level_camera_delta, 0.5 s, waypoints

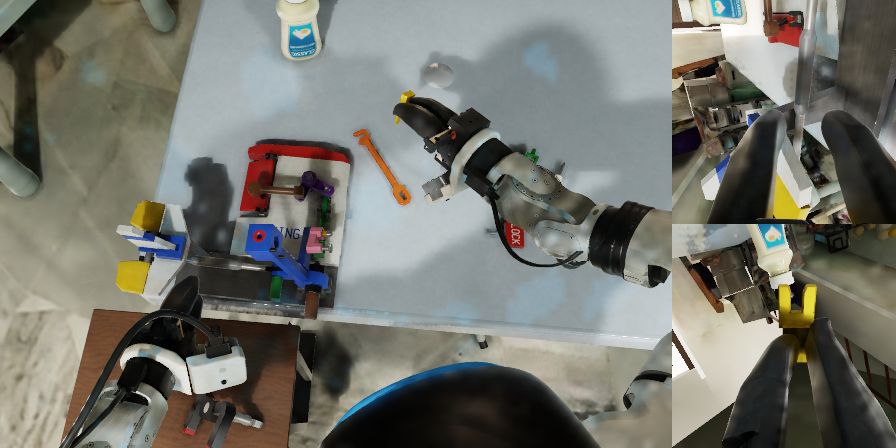R 90 516 345, -63 16 76, -77 -31 -56, 13. L -160 567 134, 16 48 86, -7 88 -48, 19. Camera 661, 0 94 35, 100 0 0

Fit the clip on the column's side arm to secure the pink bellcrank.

R411519411519431483487 L500500500500500500501
